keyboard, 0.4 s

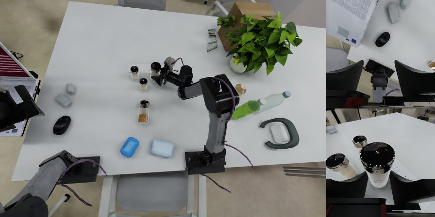R 43 652 479, -86 10 49, 50 1 87, 56. L -406 494 135, -22 91 35, 84 0 54, 86. Camera 707, 13 92 37, 99 -14 0

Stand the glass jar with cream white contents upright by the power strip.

R> s1 z31
